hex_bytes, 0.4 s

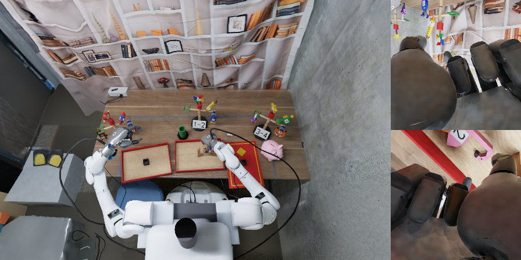R 37 1347 591, 1 100 1, 24 1 -97, 45, tips -41 -137 235, -39 -192 235, -9 -140 134, 11 -142 126, 27 -153 114. L -336 1087 557, 77 58 27, -3 -39 92, 37, tips -42 146 228, -41 191 229, -13 148 138, 9 151 137, 24 157 120. Camera 1416, -2 88 47, 100 2 0

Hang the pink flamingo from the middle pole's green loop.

7EF8029688278117E382180080080080080080080080080080080080080080080080080080080080080095B800800800800800800800800800800800800800800800
